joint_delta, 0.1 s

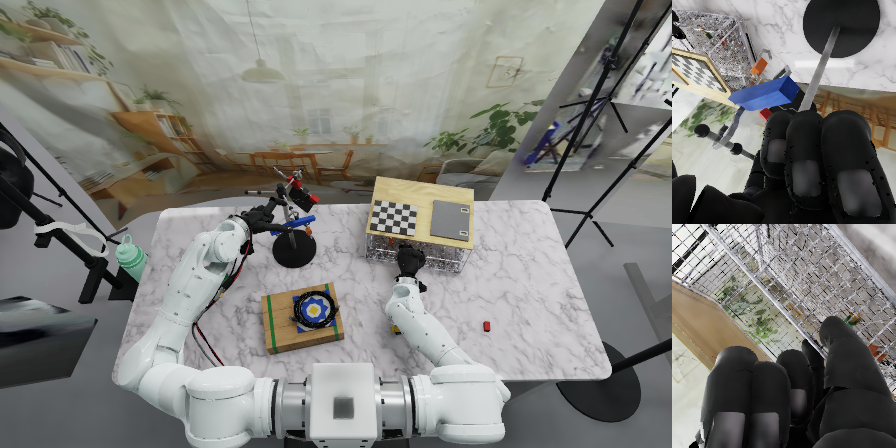R joints -79 -65 51 -78 -110 39 16, 544 -248 96, 60 -13 -79, -77 16 -61, 8, tips 9 -133 188, 20 -141 180, 11 -119 114, 15 -111 103, 21 -115 96. L joints 60 -38 -66 -105 12 17 -37, 529 180 322, 1 -73 -68, 97 18 -18, 89, tips -76 99 199, -64 211 196, -11 118 119, -7 115 105, 2 117 92. Camera -119 -7 1290, 56 2 -83, -1 -100 -3

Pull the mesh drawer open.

R500500500500500500500492t500500500i500500500 L499499500499499498500502t501501500i501499500
